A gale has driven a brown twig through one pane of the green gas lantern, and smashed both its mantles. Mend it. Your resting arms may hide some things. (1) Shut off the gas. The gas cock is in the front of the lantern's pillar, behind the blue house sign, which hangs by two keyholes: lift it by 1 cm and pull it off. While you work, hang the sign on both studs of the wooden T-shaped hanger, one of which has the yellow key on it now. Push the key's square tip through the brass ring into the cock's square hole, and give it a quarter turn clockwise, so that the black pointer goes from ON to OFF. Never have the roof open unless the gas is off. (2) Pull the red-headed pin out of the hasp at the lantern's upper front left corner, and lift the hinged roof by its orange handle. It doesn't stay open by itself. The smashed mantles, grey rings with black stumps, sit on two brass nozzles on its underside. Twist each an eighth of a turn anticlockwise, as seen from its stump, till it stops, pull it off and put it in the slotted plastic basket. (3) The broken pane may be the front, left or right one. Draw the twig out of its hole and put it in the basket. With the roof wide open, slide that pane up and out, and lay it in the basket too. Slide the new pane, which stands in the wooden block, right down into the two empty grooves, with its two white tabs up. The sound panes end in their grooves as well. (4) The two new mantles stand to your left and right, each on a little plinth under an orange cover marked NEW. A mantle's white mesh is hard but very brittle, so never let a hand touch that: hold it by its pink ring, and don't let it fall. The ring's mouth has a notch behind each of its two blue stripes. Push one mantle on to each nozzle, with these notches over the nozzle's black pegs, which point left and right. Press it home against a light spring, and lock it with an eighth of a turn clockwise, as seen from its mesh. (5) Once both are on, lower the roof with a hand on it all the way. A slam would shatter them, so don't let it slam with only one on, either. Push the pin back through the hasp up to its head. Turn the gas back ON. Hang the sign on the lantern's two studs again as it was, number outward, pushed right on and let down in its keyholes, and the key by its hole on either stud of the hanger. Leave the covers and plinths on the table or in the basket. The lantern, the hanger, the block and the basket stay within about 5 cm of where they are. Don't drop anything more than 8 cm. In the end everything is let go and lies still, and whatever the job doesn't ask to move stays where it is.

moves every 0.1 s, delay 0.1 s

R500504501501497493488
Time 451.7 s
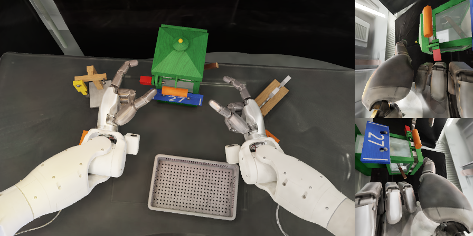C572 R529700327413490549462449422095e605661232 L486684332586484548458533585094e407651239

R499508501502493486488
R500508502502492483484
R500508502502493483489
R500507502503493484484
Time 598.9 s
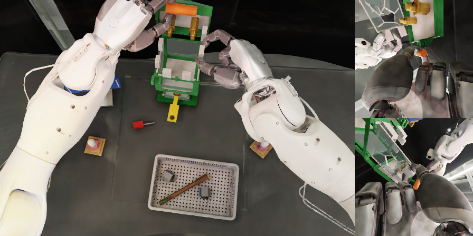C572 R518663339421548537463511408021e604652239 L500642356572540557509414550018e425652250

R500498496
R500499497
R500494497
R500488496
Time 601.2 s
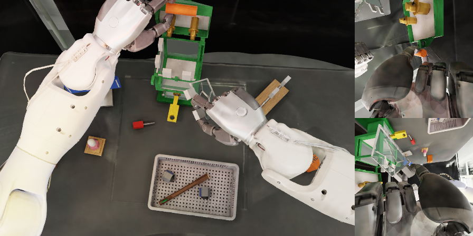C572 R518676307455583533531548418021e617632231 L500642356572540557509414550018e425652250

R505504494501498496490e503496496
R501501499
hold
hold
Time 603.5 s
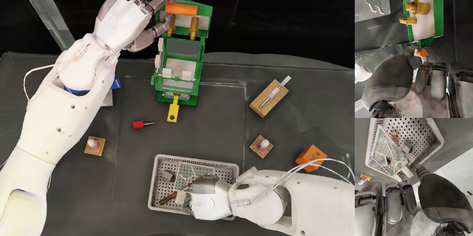C572 R518712263489598518598514483021e609620239 L500642356572540557509414550018e425652250

R499509501
R499513500
R500515499
R500514499e490500509
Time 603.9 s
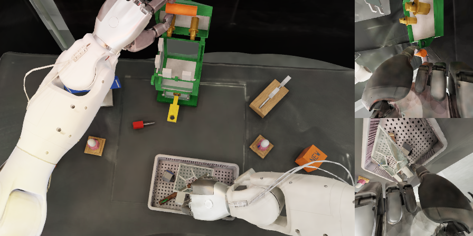C572 R518717263489598518598514483021e606621242 L500642356572540557509414550018e425652250

R499514499501500500490e488498510
R499509500
R500508499
R500509500
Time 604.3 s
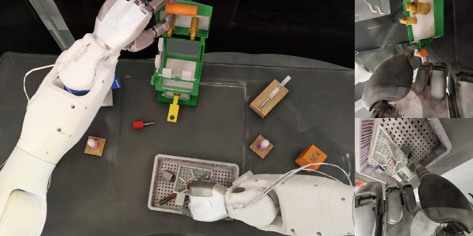C572 R518722262489597519598514484021e602621245 L500642356572540557509414550018e425652250

R500506500500500500519e492497506
R500501500500500500519e493494505
R500500500500500500515
hold
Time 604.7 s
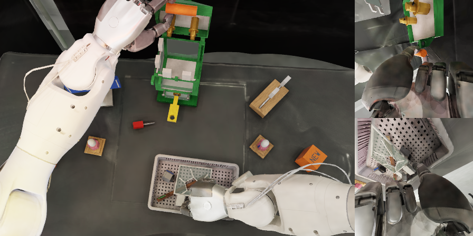C572 R518724262489597519598515484034e600621247 L500642356572540557509414550018e425652250

hold
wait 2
R501494500
R502488501
R503486501
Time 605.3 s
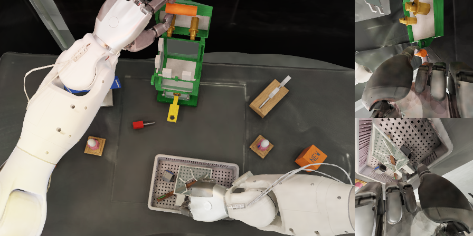C572 R518722262488597519598515484035e601619246 L500642356572540557509414550018e425652250

R503486501e499483498
R503486501e497482498
R502486502
R502486501
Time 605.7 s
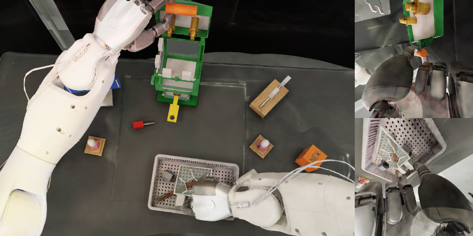C572 R519716263488597519598515483035e601614245 L500642356572540557509414550018e425652250

R502489501
R502495501
Re497496501
Re497496502
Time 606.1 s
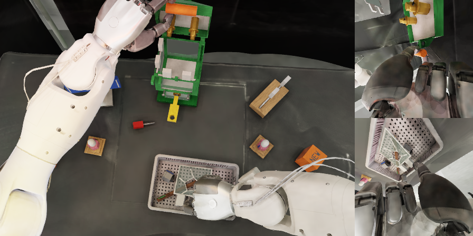C572 R520713263488597520597515483035e603611243 L500642356572540557509414550018e425652250

hold
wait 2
Re499500500
R499500501498502501500e499499501
R499500504497505502500e498499501
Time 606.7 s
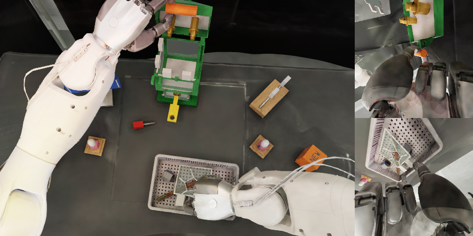C572 R520713263488597519597515483035e602610243 L500642356572540557509414550018e425652250

R499499506496508502500e497498502
R498499508495510503500e496497502
R498499511494512503500e495497503
R499499514493514504500e494497503
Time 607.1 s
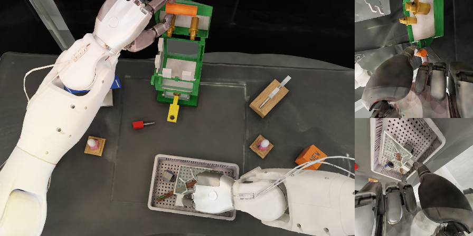C572 R519712266487598514594517469035e600609244 L500642356572540557509414550018e425652250

R500498517493516505500e494496503
R501498521493518505500e493496503
R502498525494520505500e492496504
R504498528494522505500e492495504
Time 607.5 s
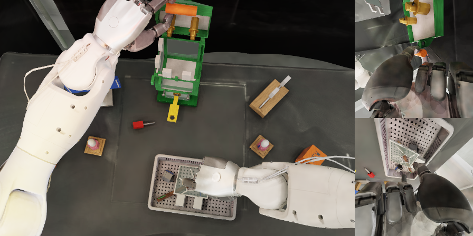C572 R520712274482598507581519444035e597608246 L500642356572540557509414550018e425652250

R507498532494524505500e491495504
R510497535495525505500e491495504
R513497538496526505500e491495504
R517497540497527505500e490495504
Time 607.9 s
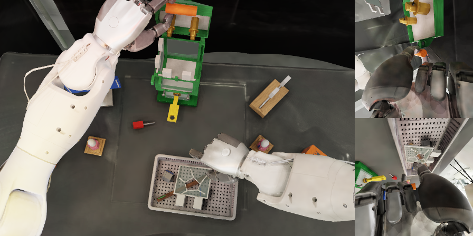C572 R523711285477597506557518420035e594606247 L500642356572540557509414550018e425652250

R521496541499528505500e490495504
R524495541500528504500e490495503
R528495540500528504500e490495503
R531494538500528504500e490495503
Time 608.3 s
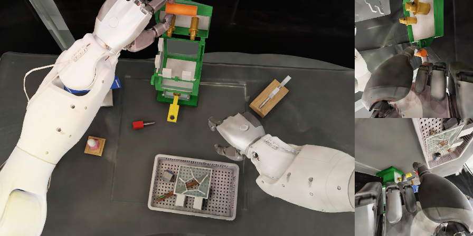C572 R533709305474595515512519402035e590604249 L500642356572540557509414550018e425652250

R534493536501528504500e490495503
R535491533502527503500e490495502
R535491529503526503500e491495502
R535491525503525503500e491496502
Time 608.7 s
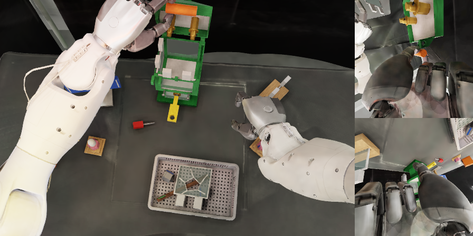C572 R548706319477594527470520407035e585602250 L500642356572540557509414550018e425652250

R534491521503523502500e492496502
R532490518503521502500e492496501
R529491515503519502500e493497501
R526492512503516502500e494498501
